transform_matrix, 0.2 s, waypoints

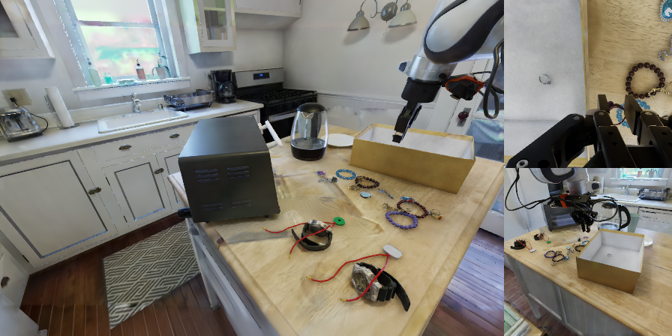R 485 -240 156, 14 -7 -99, -8 99 -8, 22. Camera 302 467 382, 71 -53 -47, -63 -78 -6
matrix: -0.987 -0.081 0.141 0.485 -0.092 0.993 -0.068 -0.240 -0.135 -0.080 -0.988 0.156; gripper: 0.022

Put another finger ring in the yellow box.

matrix: -0.990 0.042 0.138 0.492 0.032 0.996 -0.078 -0.279 -0.141 -0.072 -0.987 0.156; gripper: 0.000
